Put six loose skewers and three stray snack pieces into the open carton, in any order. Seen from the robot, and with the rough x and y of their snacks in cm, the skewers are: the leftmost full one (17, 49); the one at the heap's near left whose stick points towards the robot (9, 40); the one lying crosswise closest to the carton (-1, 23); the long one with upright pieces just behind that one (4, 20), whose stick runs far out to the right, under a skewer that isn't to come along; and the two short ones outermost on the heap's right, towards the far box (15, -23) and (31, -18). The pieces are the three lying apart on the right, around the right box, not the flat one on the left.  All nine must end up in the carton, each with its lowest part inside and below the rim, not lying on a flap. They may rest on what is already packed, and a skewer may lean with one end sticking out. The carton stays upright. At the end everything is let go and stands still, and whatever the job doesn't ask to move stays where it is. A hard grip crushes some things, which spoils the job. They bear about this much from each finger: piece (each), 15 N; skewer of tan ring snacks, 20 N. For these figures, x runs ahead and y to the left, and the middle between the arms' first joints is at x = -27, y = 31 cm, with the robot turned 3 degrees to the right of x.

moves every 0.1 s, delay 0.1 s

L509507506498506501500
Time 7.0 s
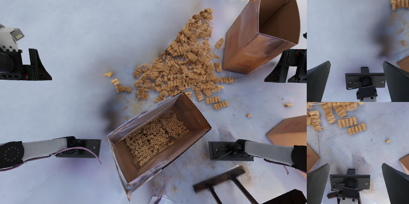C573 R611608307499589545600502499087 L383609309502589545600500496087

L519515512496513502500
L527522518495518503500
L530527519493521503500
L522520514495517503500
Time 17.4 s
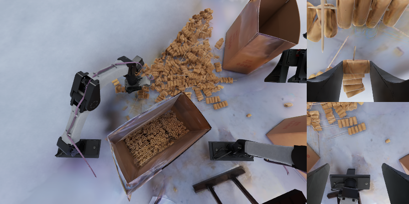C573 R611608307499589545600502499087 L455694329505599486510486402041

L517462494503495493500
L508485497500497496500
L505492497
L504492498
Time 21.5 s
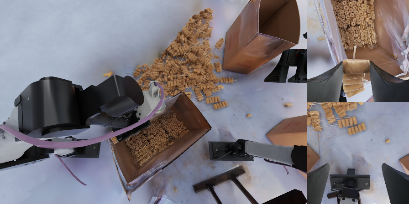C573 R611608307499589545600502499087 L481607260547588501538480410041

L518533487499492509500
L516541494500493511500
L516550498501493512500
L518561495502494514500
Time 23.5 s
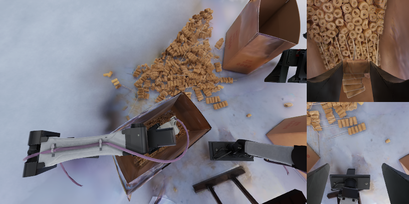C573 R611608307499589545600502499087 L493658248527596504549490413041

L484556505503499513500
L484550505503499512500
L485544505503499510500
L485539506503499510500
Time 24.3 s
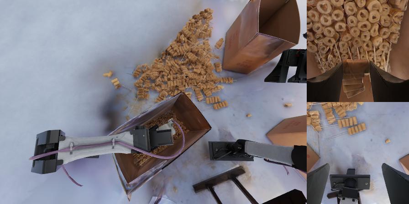C573 R611608307499589545600502499087 L491672248522597505550493413041

L485535506503499510500
L486533506503499509500
L486530505503499509500
L486527505503499509500
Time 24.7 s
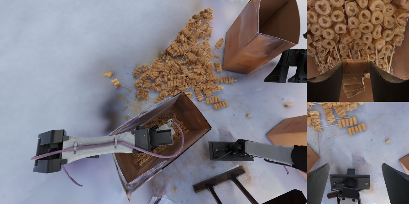C573 R611608307499589545600502499087 L490675248520598505550494413041

L487526505503499508500
L487526505503499508500
L487525505503499508500
L488520504502499507500
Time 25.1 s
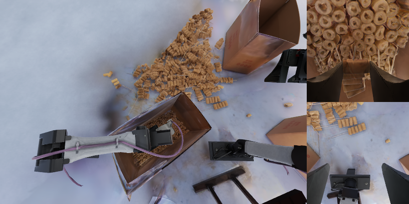C573 R611608307499589545600502499087 L489677249518598506550496414041

L494511503502499504500
L498503502
L499502502
L499502501
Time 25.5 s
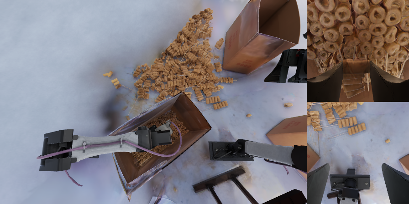C573 R611608307499589545600502499087 L487681249514599508551500414041

L499502501
hold
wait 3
L499501501500500500516
L499501501500500500516
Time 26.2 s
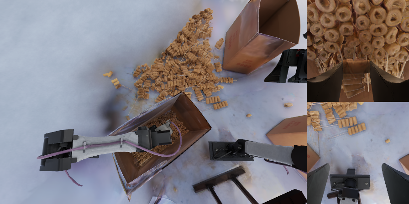C573 R611608307499589545600502499087 L487681249513599508551500414042

L499501501500500500513
L498502502
L498501502
L498501502
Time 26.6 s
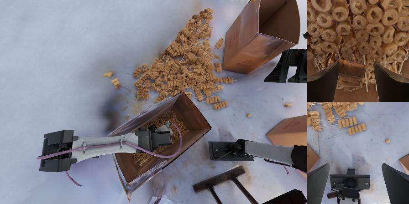C573 R611608307499589545600502499087 L487681248514599508551499414056

L499501502
L501489499500499500500
L504478496501499498500
L510458494501497494500
L519438491501495489500
L527418490501493482500
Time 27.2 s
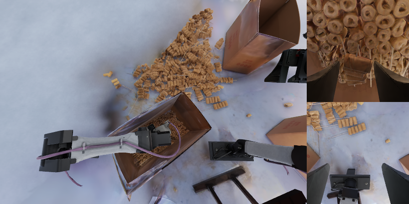C573 R611608307499589545600502499087 L484679249508599509552504415056

L527428491500495481500
L524424491500494481500
L516421493500492483500
L515412494500491481500
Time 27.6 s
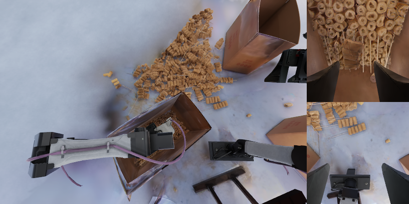C573 R611608307499589545600502499087 L488663248515598512557502418056

L516426494500493480500
L512423499500492479500
L503421502499490481500
L500413511499487479500
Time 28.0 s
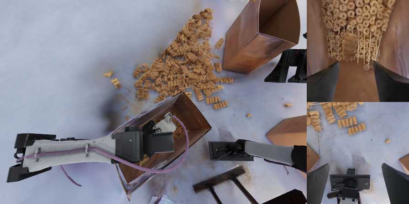C573 R611608307499589545600502499087 L489646249523596516563498422056

L502428508499490480500
L497428516499488480500
L489435528499485483500
L484434541499482482500
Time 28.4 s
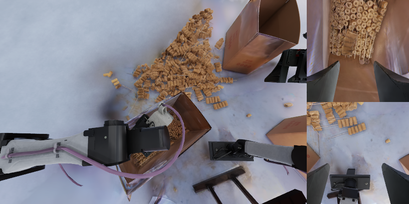C573 R611608307499589545600502499087 L488630253532593519570491429056

L482445545500482482500
L482456541500485484500
L484467536499488487500
L489475522499493490500
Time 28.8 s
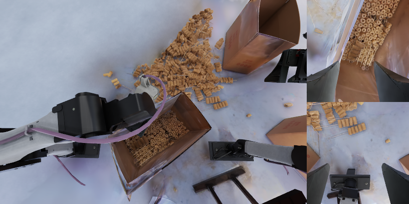C573 R611608307499589545600502499087 L483620270535589527582485444056

L490483520498494491500
L490487522498494491500
L486491529498492491500
L489487518499495492500
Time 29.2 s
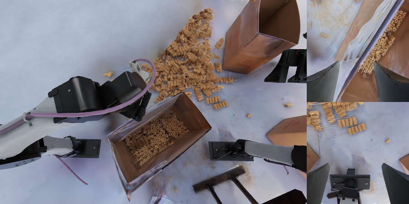C573 R611608307499589545600502499087 L479621282534589531588482455056

L491491515499496492500
L493496517499496492500
L490503524498494493500
L492497515498496494500
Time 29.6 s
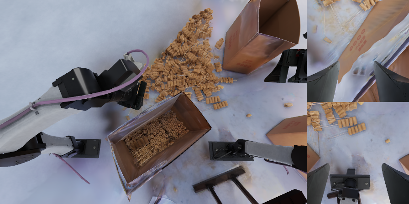C573 R611608307499589545600502499087 L476626291532589534591481464056

L496501512498497494500
L500508513498496494500
L498518517497495495500
L499510511498496495500
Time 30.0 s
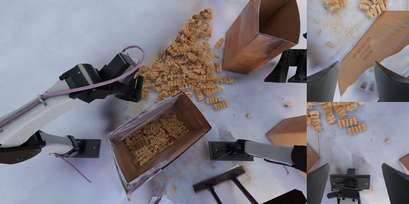C573 R611608307499589545600502499087 L474632299530589536594480471056

L500514510497496496500
L503519511497495496500
L502526515496493496500
L502518510496495497500
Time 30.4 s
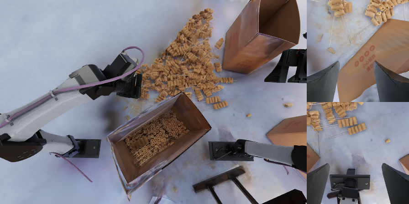C573 R611608307499589545600502499087 L472640304527589537595480477056

L502518509496495496500
L504520511498494495500
L502528513497493496500
L501520508496495497500
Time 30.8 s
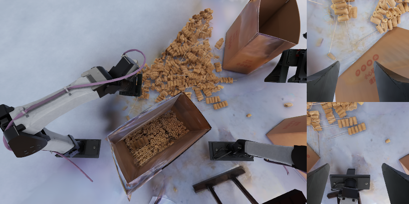C573 R611608307499589545600502499087 L472651309525590537597480483056

L502520509497495497500
L504520511499495495500
L503528513498494496500
L501521508497495497500
